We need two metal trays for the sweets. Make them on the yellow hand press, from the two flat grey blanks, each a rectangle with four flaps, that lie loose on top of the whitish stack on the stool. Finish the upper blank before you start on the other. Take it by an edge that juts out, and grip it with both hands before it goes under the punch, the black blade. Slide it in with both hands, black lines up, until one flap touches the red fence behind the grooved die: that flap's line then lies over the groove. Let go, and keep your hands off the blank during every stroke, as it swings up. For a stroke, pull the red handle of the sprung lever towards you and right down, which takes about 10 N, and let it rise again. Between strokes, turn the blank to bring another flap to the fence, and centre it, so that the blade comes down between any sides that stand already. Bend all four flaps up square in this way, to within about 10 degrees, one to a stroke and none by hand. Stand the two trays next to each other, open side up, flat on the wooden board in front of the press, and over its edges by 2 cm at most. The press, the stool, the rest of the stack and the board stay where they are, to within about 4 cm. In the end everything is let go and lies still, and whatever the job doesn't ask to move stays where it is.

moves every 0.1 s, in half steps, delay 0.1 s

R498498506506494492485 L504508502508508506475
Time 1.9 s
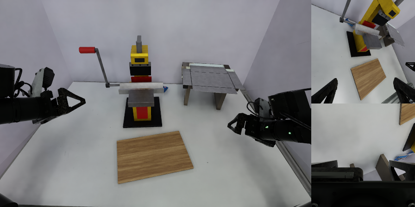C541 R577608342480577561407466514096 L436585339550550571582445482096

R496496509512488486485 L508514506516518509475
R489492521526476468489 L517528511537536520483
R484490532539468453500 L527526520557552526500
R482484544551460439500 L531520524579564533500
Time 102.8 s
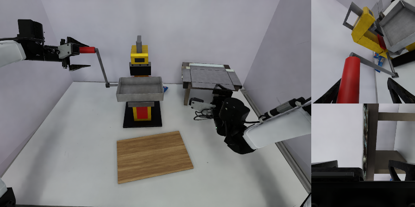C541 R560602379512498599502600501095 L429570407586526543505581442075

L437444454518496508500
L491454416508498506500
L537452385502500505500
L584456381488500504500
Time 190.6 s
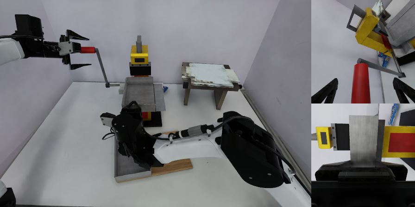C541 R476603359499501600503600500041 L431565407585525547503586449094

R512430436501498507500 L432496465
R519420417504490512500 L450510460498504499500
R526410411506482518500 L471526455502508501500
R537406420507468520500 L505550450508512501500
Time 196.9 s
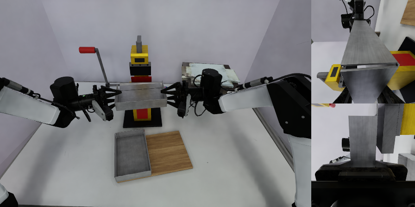C541 R506598368400499497499600500041 L467594375595506532495600496041

R490528554495506496500 L489526563491506501500
R492526546495504496500 L491522553491506501500
R494524534495502496500 L492520540491504501500
R497522527 L495520533491502501500
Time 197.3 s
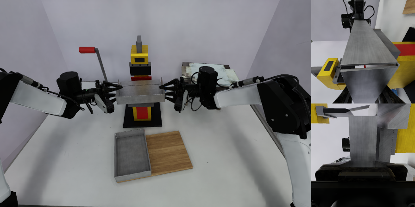C541 R505599377400499500499600501041 L466596384595505530495600497040

R499522519 L495520522490502502500
R499522513 L498518516490502502500
R500522506 L498518510490502502500
R498522506 L498520510491500501500
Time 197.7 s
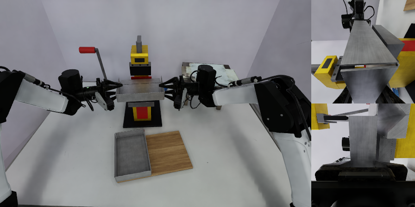C541 R505599379400499499499600500041 L466596387596506529495600496040

R498522506 L499520508491500501500
R498522506 L499520508491500501500
R498522506 L499520508491500501500
R500522506 L499520508491500501500
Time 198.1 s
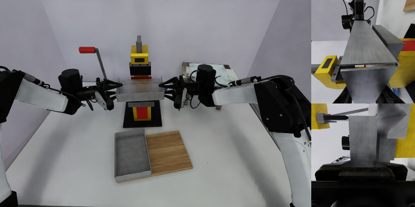C541 R505599379400499499499600500041 L466596387596506528495600496040

R500520506 L500518506491498501500
R500516506 L498512504493498501500
R500508506 L499504502
R500508506 L499504502
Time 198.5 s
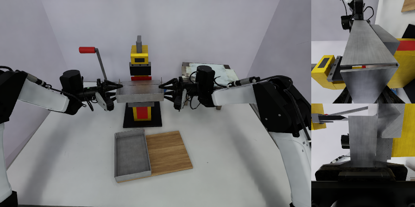C541 R505601379400500498500600499041 L466598388596506527495600495040

R500508506 L499504502
R500508506
R500506506
R501506507
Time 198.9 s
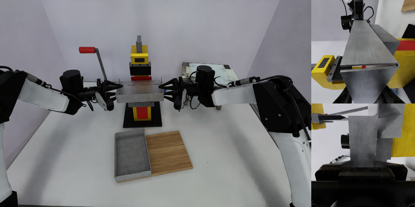C541 R505601379400500498500600499041 L466598388596506527495600495040

R501506507
R500506506
R500506504
R500506504
R501506507
R500506504498504499540 L500502500498498499540
R500506504498504499540 L500502500498498499540
R500502496497498501540 L501494498504500500540
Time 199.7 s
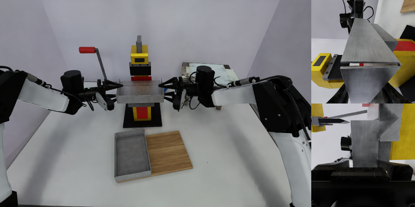C541 R505602381400501500501600500052 L465599388596508528494599490052

R500496478497488503517 L503484493515506500517
R500494474497484503512 L504482491518508499511
R500496474495484502500 L504482491518506499500
R500498474495486502500 L503482493518506499500
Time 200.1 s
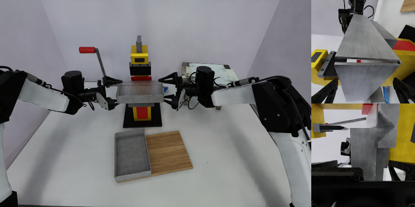C541 R505602383400501506501600501095 L465601390595510531495599485094

R500498478496488500500 L504486491513506499500
R500500485496492500500 L504492491509506499500
R502502490496494498500 L501496492504504500500
R500502494 L500500496
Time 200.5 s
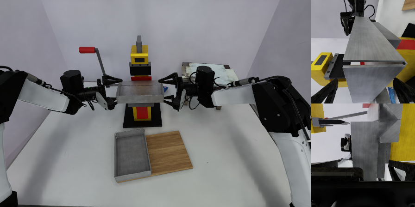C541 R505602381400500501500600500095 L465598389595507529495600492094

hold
L498504499
L498504499
L498504499
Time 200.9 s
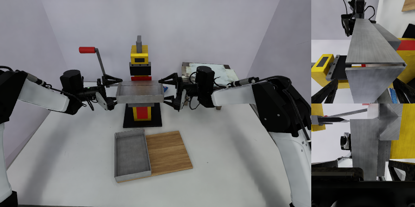C541 R505602380400500499500600499095 L466598388596507528495600493094

L498504499
hold
R501496503
R501496503
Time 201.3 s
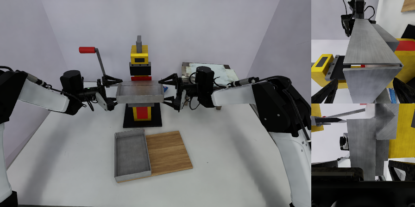C541 R505603380400501499501600497095 L465598388596507528495600493094

R501496503
R499494502
R499494502
R506494507504504502500 L485500505
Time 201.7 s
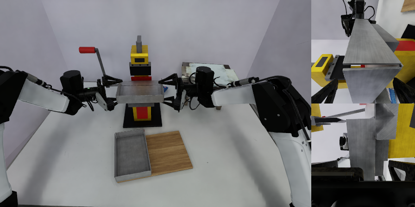C541 R505603380400501499501600498095 L465598388596507528495600493094

R515494511 L473500508
R531494519502506501500 L443496513
R544494525502506501500 L412494518
R564488524502508501500 L394470515497498501500
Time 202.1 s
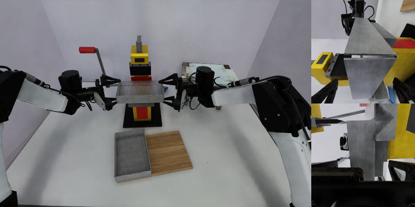C541 R506603381400501501501600498095 L462599389596507529495600492094

R575482518501506503500 L392446505496498500500
R583464493 L402400492489496500500
R587434473506496502500 L412360483487496501500
R593406465509490504500 L415338491478490500500
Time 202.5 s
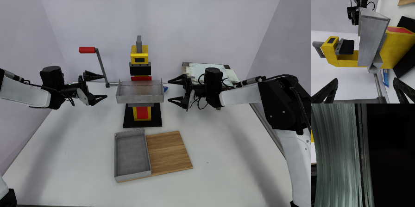C541 R515606385400503507503600494095 L446596391594509533495599486094

R596392466511486505500 L415336502468486500500
R583412476509484504500 L414370525449478498500
R570448483501486503500 L413406542432472496500
R538480486496486500500 L438456555431472495500
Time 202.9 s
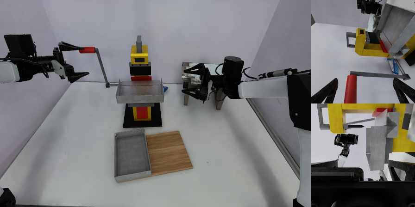C541 R529591383400501506501600500095 L433567393591511540496598483094

R514490486496488500500 L462500565431474493500
R503486488500490500500 L500548563441480495500
R499482491502492501500 L528566559452486495500
R499480493504494502500 L540554545469492496500
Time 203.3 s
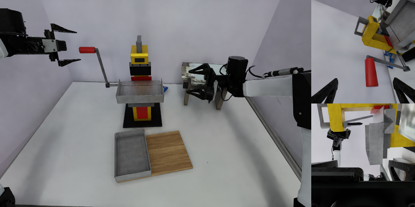C541 R534591382400501503501600497095 L425558402586520547501591459094

R500478496504494502500 L544528535484496498500
R500480496504494502500 L523506527494496498500
R500484496 L505496524
R500492496 L495494522503494499500
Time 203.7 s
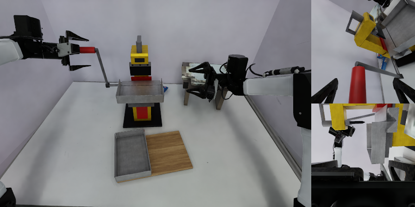C541 R534590382400501501501600498095 L433565404586525544502586449094

L494496519
L494496519
L495498517
L496498516
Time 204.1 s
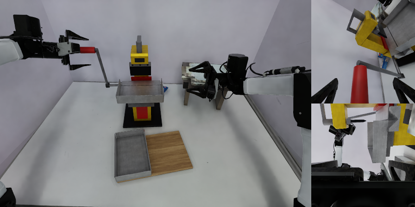C541 R534589381400501499501600498095 L432564405585524546503586449094

L497498512
L497498507
L498498504
hold
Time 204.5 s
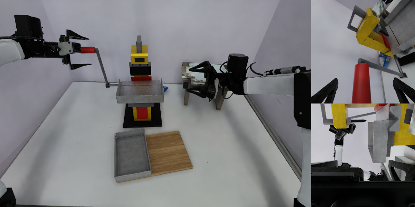C541 R534589381400501499501600499095 L432565407585524547503586450094

hold
hold
hold
L500500500499500502460
L500500500499500502460
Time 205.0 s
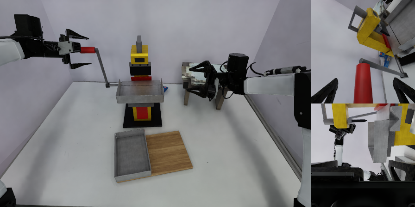C541 R534588381400501499501600499095 L432564407585524547503587450088

L498502499499500502460
L500506496497500501460
L500508496496500500460
L500506496498500499467
